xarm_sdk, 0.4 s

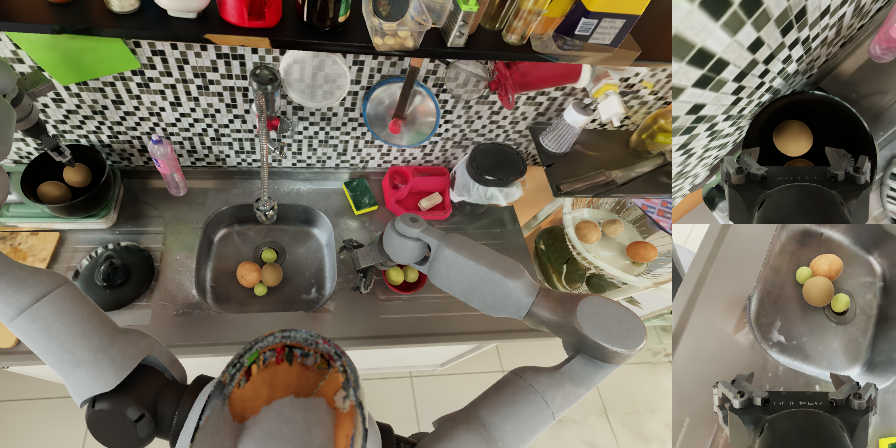R 407 -38 171, 7 34 -94, 80 54 26, 95. L 474 733 283, 18 12 -98, -42 -89 -19, 84. Camera -2 -3 1113, 50 2 -87, 23 -97 11
right.set_servo_cartesian([407.1, -38.1, 171.2, 164.7, -13.7, 127.7])
right.set_gripper_position(793)
left.set_servo_cartesian([474.0, 733.0, 282.7, -169.1, -6.2, -26.7])
left.set_gripper_position(703)

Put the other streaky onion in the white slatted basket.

right.set_servo_cartesian([397.1, 72.2, 131.1, 163.5, -25.0, 120.6])
right.set_gripper_position(801)
left.set_servo_cartesian([461.5, 718.8, 302.5, -169.6, -6.0, -26.5])
left.set_gripper_position(706)
